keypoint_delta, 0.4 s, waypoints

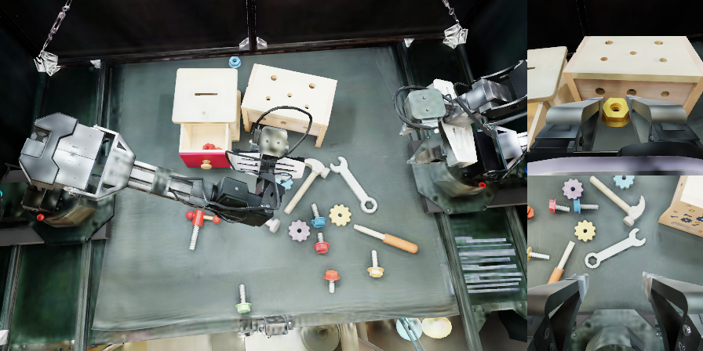R 277 593 265, -41 91 -4, -8 0 100, 53. L 15 693 336, 11 38 92, 99 5 -13, 24. Camera 825, 0 94 33, 100 0 0

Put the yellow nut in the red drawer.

R500500500500499496500499505 L441405569441595438455589426
